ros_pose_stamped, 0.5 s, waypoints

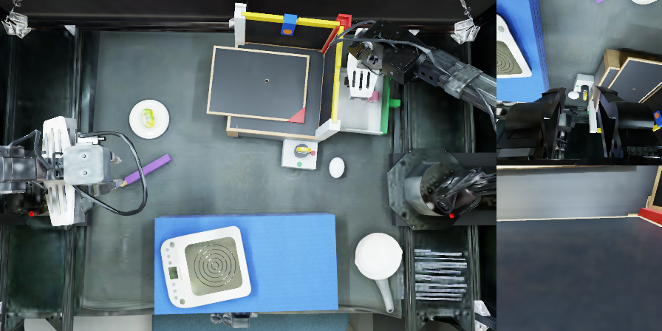R 266 -265 78, -2 -16 -99, 99 -12 0, 19. L 28 215 295, 6 -49 -87, 99 12 0, 28. Camera -4 5 848, 8 -2 -100, 0 -100 2
right_pose: {position: {x: 0.2664, y: -0.2652, z: 0.0778}, orientation: {x: 0.747, y: 0.660, z: -0.062, w: 0.053}}
right_gripper: {position: 0.0191}
left_pose: {position: {x: 0.0277, y: 0.2151, z: 0.2946}, orientation: {x: 0.642, y: 0.723, z: -0.172, w: 0.192}}
left_gripper: {position: 0.0282}

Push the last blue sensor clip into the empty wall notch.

right_pose: {position: {x: 0.2483, y: -0.2521, z: 0.1499}, orientation: {x: 0.693, y: 0.721, z: -0.001, w: 0.019}}
right_gripper: {position: 0.0000}
left_pose: {position: {x: 0.0285, y: 0.1615, z: 0.3034}, orientation: {x: 0.700, y: 0.638, z: -0.233, w: 0.221}}
left_gripper: {position: 0.0292}
